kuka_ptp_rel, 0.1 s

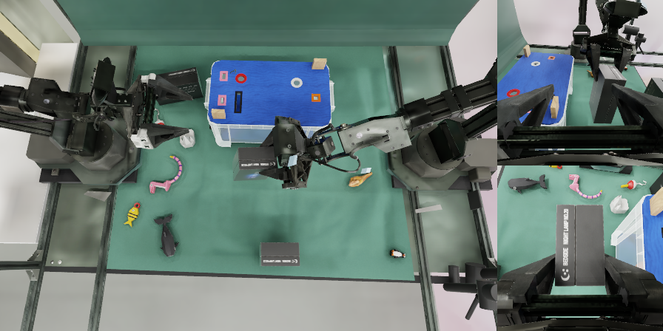R joints 14 -3 25 -28 21 28, -75 6 188, 0 75 -66, 99 9 10, 51. L joints 0 -53 68 -1 -11 -4, -3 178 289, 2 -100 -7, -100 -2 8, 74. Camera -302 24 873, 30 2 -95, 2 -100 -1

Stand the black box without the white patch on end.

R: PTP_REL {A1 0.63, A2 0.73, A3 0.36, A4 -0.04, A5 0.34, A6 1.50}
R: GRIP(8.4)
